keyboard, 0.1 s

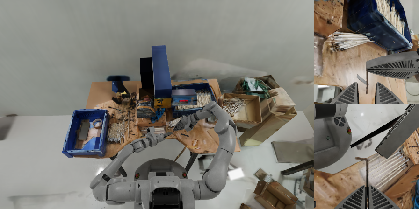R 145 1340 668, -62 79 -1, -74 -57 36, 3. L 95 1316 610, 68 54 49, 61 -79 1, 28. Camera 1445, 0 83 56, 100 0 0

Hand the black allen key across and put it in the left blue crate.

R> x3 L> d6 f4 w4 x1
